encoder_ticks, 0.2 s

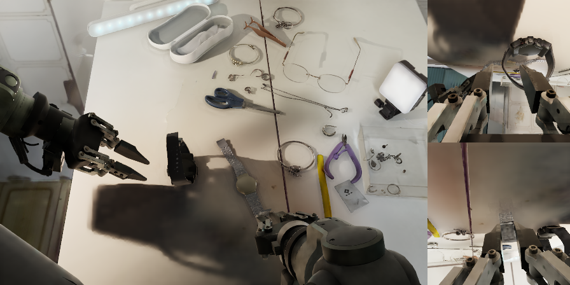R joints 5 13 -67 129 -109 25 -8, 390 -104 38, 45 54 -72, -77 64 0, 18. L joints 42 -9 20 -130 125 -22 -13, 344 98 63, 37 -69 -62, 86 51 -6, 31. Camera 42 -236 715, 50 33 -80, 55 -84 0
2107,2197,1287,3512,811,2335,1956,18,2525,1940,2279,567,3472,1796,1896,31

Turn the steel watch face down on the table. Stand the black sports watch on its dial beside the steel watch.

2104,2190,1284,3513,805,2331,1959,34,2524,2056,2255,528,3413,1850,1871,32
